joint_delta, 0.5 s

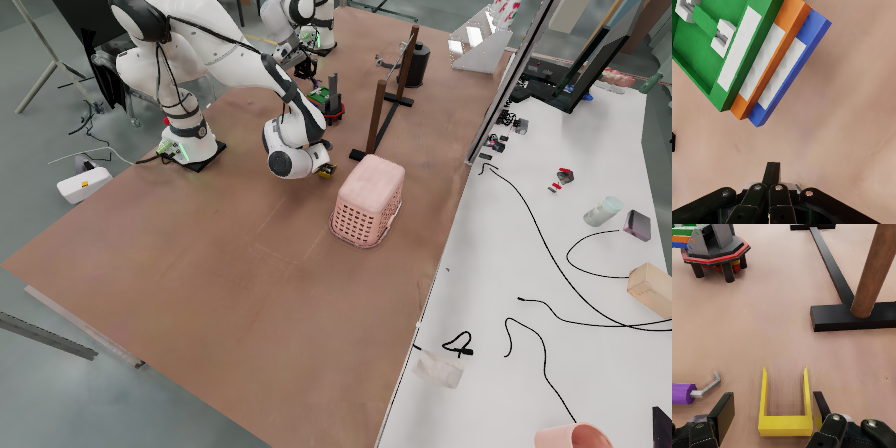R joints -35 29 32 -133 55 136 -144, 478 -386 59, -2 77 -64, 100 2 0, 70. L joints -49 25 -32 -126 56 122 -53, 199 58 84, 49 21 -84, -78 -32 -54, 0. Camera 861 -1149 871, -22 54 -81, 89 44 6

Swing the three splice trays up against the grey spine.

L437585504580560398635499
